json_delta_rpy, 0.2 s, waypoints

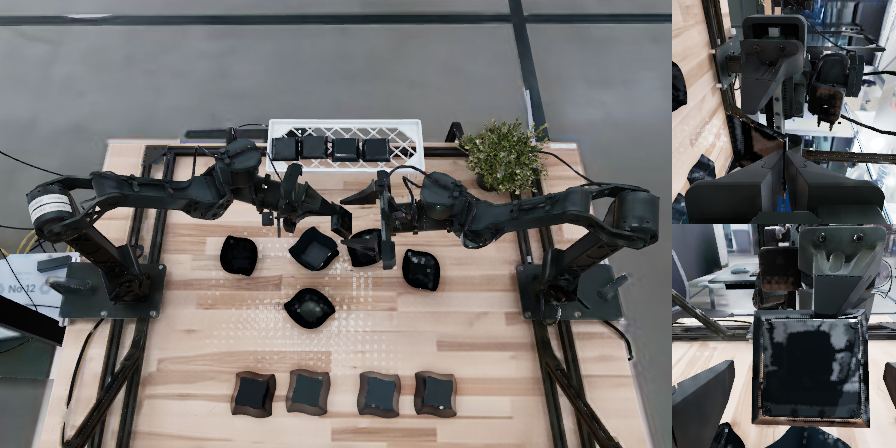R 78 -10 216, -2 99 -13, 100 1 -2, 79. L 90 20 242, -25 -96 -7, 0 -8 100, 2. Camera -303 10 1049, 41 0 -91, 0 -100 0

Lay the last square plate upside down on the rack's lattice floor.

{"right": {"position": {"x": 0.9, "y": 3.2, "z": 0.1}, "rotation": {"roll": 0.3, "pitch": 0.0, "yaw": 0.0}, "grip": 0.60}, "left": {"position": {"x": 0.0, "y": 0.0, "z": 0.1}, "grip": 0.00}}
